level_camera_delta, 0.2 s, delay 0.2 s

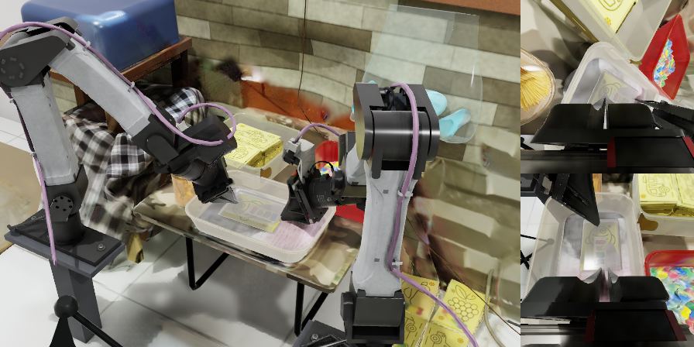R 62 690 901, -78 45 44, 49 -3 87, 12. L -48 681 940, 42 67 61, 85 -53 0, 0. Camera 721, 1 55 83, 100 -1 0

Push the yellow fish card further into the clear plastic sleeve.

R504496493495501499499 L500505498499500501500
